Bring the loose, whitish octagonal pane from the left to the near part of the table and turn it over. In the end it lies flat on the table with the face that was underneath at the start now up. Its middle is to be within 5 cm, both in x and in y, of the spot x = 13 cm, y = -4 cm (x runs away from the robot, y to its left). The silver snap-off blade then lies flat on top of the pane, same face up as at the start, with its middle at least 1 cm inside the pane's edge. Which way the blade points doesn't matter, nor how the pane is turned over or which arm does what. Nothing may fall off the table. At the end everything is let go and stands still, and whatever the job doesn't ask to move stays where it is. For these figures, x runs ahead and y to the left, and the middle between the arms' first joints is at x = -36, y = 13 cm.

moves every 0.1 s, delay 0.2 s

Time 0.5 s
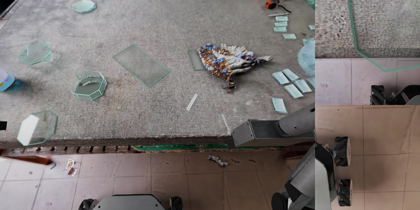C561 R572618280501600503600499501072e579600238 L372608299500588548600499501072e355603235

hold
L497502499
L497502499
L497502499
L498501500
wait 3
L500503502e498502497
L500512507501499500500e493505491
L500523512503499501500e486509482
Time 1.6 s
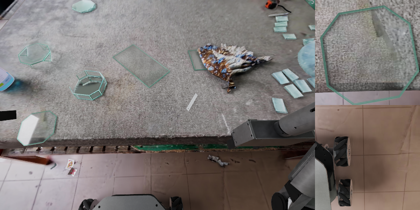C561 R572618280501600503600499501072e579600238 L375608301500586551600499502072e356605232

L499533514503499501500e481511475
L498542513502499501500e479511471
L497547511502500501500e478510469
L496548506502501501500e479508468
L497543502e482506471
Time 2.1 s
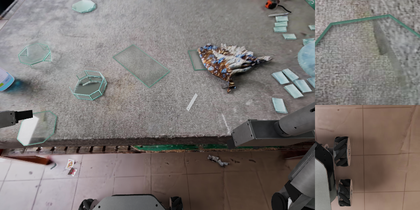C561 R572618280501600503600499501072e579600238 L375624309500583556600499503072e349608222

L497536497500500500500e486503477
L498522497e490502485
L498509498e496501493
L499502500
hold
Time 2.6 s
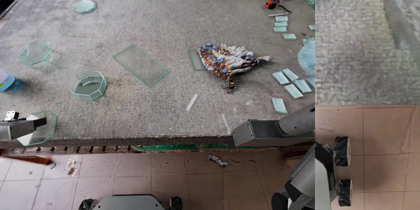C561 R572618280501600503600499501072e579600238 L374639309499582557600499502072e343610212

hold
hold
L500500500501501500487
L501501500501501500487
L501503500500500500495
L501502501
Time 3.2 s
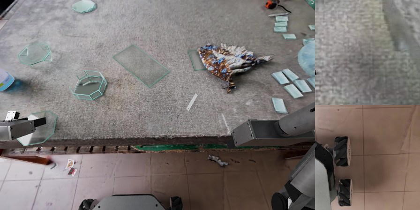C561 R572618280501600503600499501072e579600238 L374640309500582558600499502061e342610212

Le492497504
L501501500500500500486e490496505
L502502500500501500486
L502501501500501500495
L501502501
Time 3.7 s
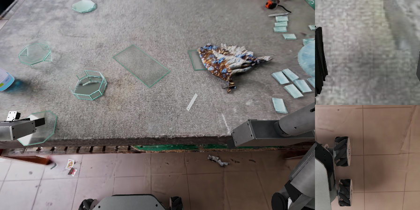C561 R572618280501600503600499501072e579600238 L375641309500582557600499502047e340610213

hold
hold
hold
hold
hold
hold
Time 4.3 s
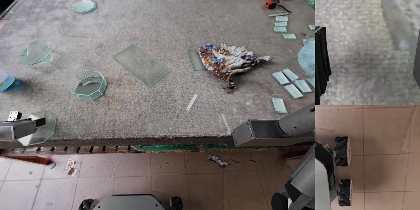C561 R572618280501600503600499501072e579600238 L375641309500582557600499502046e340609213

L500501500500500500492
L500503500500500500492
L500504500500500500489
L500505500500500500491
L500503494
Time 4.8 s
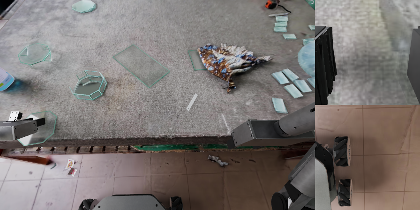C561 R572618280501600503600499501072e579600238 L375642310500582558600499501033e340610212

L500502487
L500501485e492500491
L500501486e491499491
L500501486
L499501491
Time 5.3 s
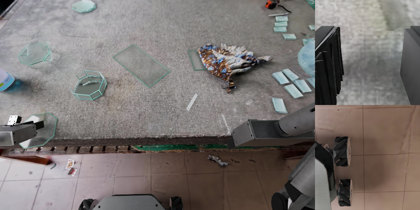C561 R572618280501600503600499501072e579600238 L376642305501581559600499501032e338610209

L500495497
L500489499
L500488497
L501488494
L501489493
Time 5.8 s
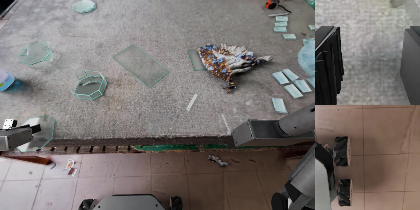C561 R572618280501600503600499501072e579600238 L375639301500582558600499502032e338610207

L500489493
L500489494
L501490493
L501491491
L500491490
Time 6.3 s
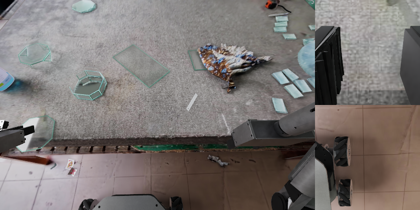C561 R572618280501600503600499501072e579600238 L375633297500582558600499502032e338610208

L500491491
L501492492
L501496496
hold
hold
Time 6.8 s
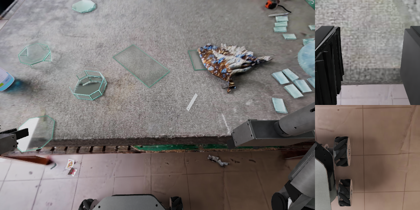C561 R572618280501600503600499501072e579600238 L375629293500581558600499501032e338610207

hold
L498501500501499501500e500500499
L493503501501498503500e499500497
L486505503501497505500e497500495
L478507505503496508500e495500492
L472509505504495511500e493500489
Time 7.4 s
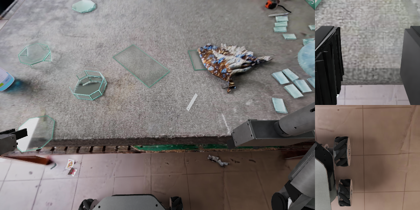C561 R572618280501600503600499501072e579600238 L372630294495581559600503504032e338610206

L468509504504495513500e493499488
L465507503505496515500e492499486
L462505502506496518500e491498484
L462504501507497520500e491498483
L465500500508499522500e490497481
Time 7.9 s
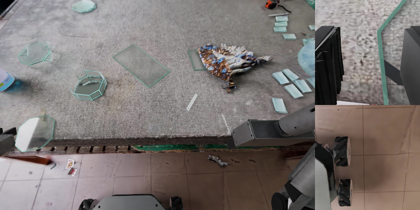C561 R572618280501600503600499501072e579600238 L354633296468570564595529515031e334610199

L468497498508501523500e490496481
L474494497507504524500e489496480
L481493495507506525500e490495480
L490492493507508525500e490494480
L498493491506510526500e490494480
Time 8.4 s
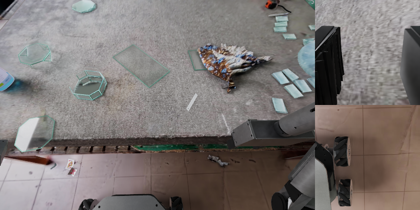C561 R572618280501600503600499501072e579600238 L338630295446539575574565519031e329607189

L508496490505513525500e491493480
L516499488503515524500e491492480
L522503484502516523500e491492481
L526508481502516521500e492492482
L529511479501517520500e493492484
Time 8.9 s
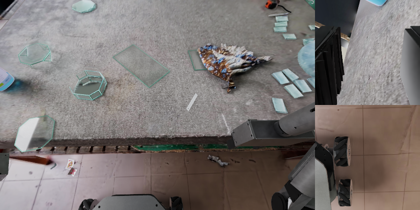C561 R572618280501600503600499501072e579600238 L344628290457508590540591511031e325604179

L531514477500517518500e493491485
L530516475499516515500e494492486
L528517475498515514500e495493488
L524516477498512511500e496494490
L518514480499510508500e497496492
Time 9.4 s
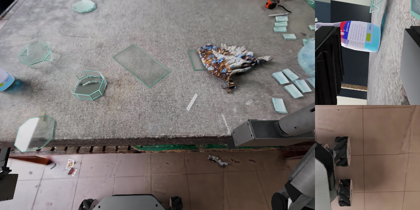C561 R572618280501600503600499501072e579600238 L361635278486499599510599503031e321600171

L513511485499508506500e498496494
L507506491499504504500e499498497
L503502497e500500499
hold
hold
